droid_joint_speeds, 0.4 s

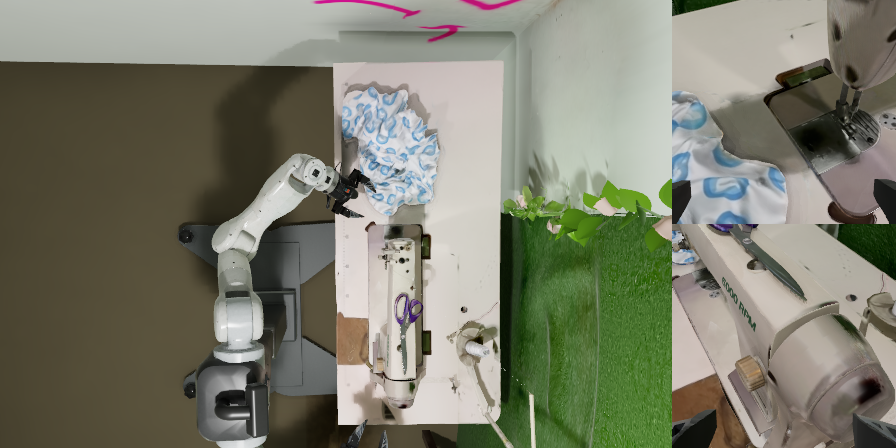R joints -100 -18 110 -128 57 50 42, 357 -159 293, 37 70 -61, 86 -50 -6, 58. L joints 102 -51 -139 -85 1 22 -83, 353 500 140, 70 -41 -59, -50 -86 0, 80. Camera 262 484 1988, 0 -3 -100, 100 -2 0

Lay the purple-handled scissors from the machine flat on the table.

[2.00, -0.56, -2.02, 0.47, -0.38, 0.39, 0.29, 0.32, 0.00, 0.00, 0.00, 0.00, 0.00, 0.00, 0.00, 0.00]
